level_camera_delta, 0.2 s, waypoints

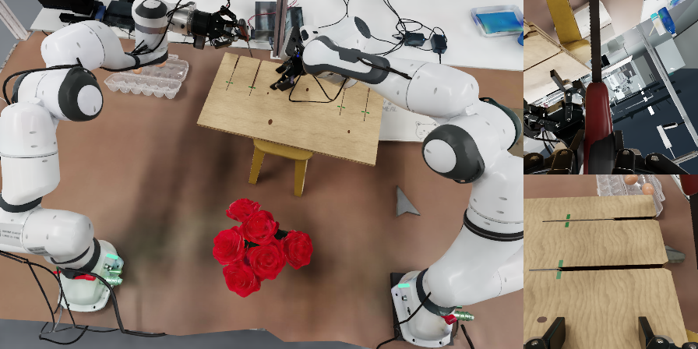R 64 939 823, -62 77 17, 27 0 96, 71. L -45 841 931, 98 11 -15, 18 -46 87, 30. Camera 1196, 2 90 44, 100 -2 0

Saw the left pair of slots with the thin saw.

R498514502500499501499 L478504488497504505471
